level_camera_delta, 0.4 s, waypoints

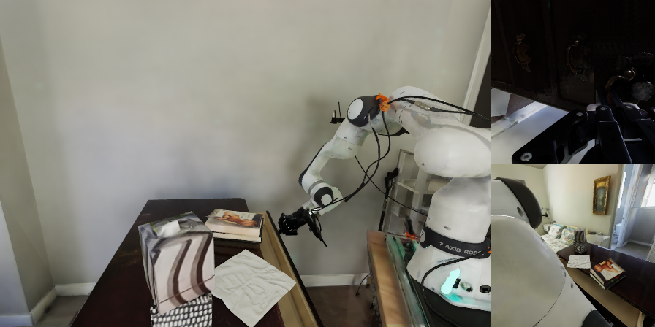R 168 620 997, -81 58 -9, -57 -82 -6, 7. Camera 513, 1 27 96, 100 -4 0

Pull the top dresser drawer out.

R572500506500499500493
